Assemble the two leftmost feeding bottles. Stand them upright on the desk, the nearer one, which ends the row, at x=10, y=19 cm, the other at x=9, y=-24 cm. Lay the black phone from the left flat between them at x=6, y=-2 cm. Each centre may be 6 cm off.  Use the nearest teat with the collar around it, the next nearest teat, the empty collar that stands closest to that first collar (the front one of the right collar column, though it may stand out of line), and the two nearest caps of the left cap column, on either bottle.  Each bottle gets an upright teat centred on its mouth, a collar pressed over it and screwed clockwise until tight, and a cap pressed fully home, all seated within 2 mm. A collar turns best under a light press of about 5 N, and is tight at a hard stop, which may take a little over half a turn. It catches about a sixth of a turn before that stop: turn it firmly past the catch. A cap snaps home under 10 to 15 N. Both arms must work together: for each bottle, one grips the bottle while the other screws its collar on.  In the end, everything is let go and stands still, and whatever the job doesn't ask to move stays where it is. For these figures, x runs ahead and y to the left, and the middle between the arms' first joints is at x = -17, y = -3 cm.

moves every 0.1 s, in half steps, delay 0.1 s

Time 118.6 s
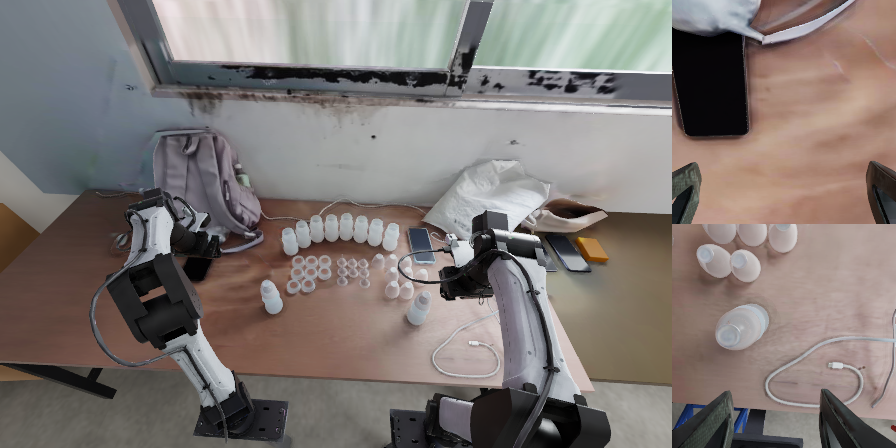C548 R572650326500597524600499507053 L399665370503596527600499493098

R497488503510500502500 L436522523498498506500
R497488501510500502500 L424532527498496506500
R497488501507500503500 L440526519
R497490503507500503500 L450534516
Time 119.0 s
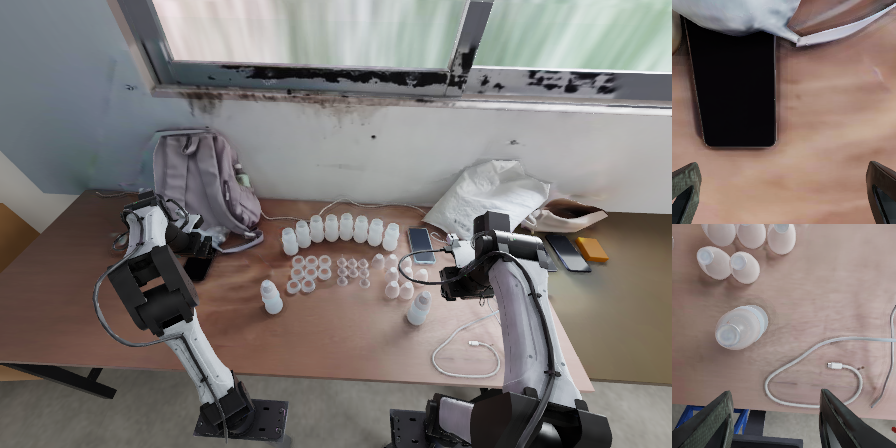C548 R572649326500597525600499506053 L391672374502597524600499496098

R497490503507500503500 L455534520502500505500
R497490503507500503500 L453540524502500505500
R498488504507500503500 L456542517
R497490503508500501500 L464522513
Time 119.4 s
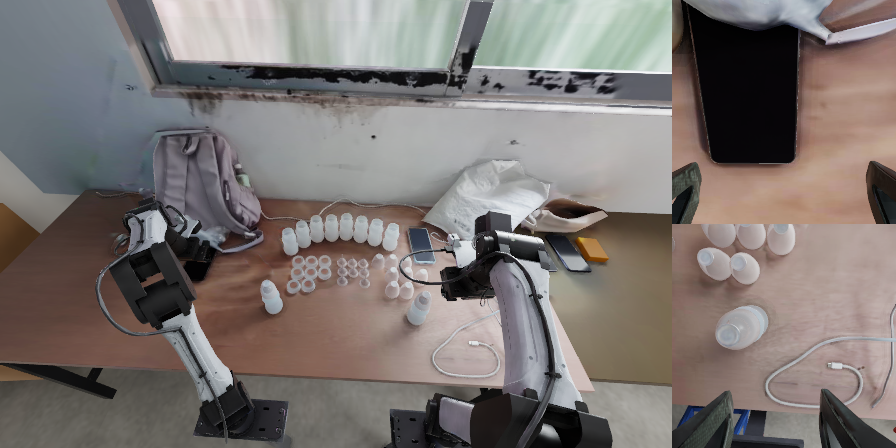C548 R572649326499597526600499506053 L386680376502598521600498497098

R499492502506500500500 L469512511504500506500
R499494502 L471508512506500507500
L474514511504500506500
L478518506
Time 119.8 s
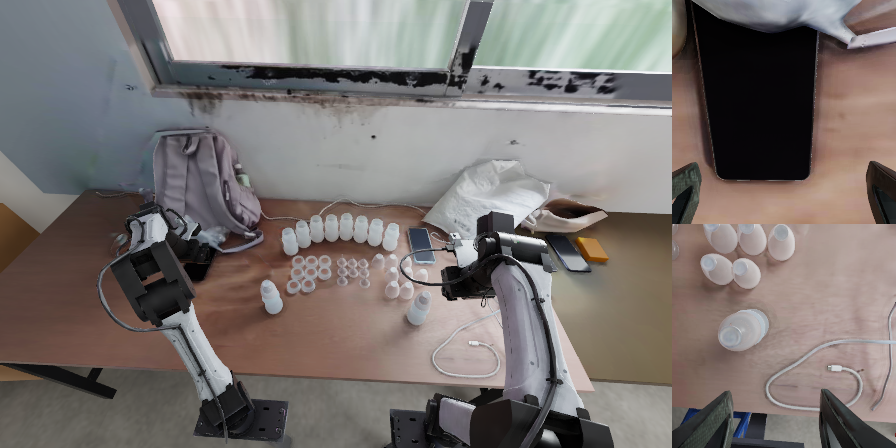C548 R572648326499596528600499506053 L384684377501597522600500498098

L480522502
L480520502
R500498500 L480518501
L480520501
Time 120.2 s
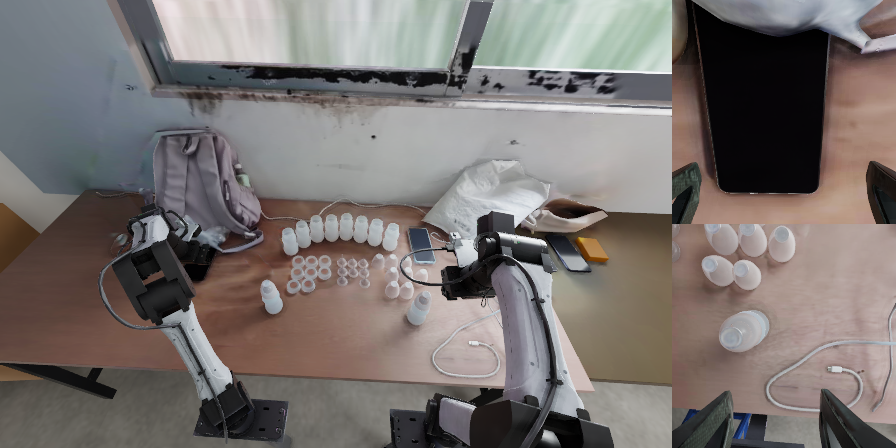C548 R572648326499596529600499506053 L382687378500597523600500498098

L484516498
L487514495
L487510495
L487508495
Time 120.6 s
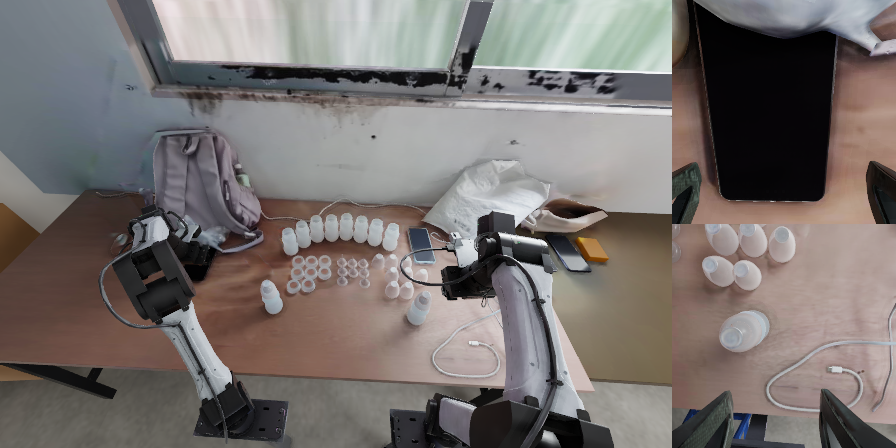C548 R572648326499596529600499506053 L382688379500597523600500498098

L489508495
L489508495
L491508496
L495506496
L498502499
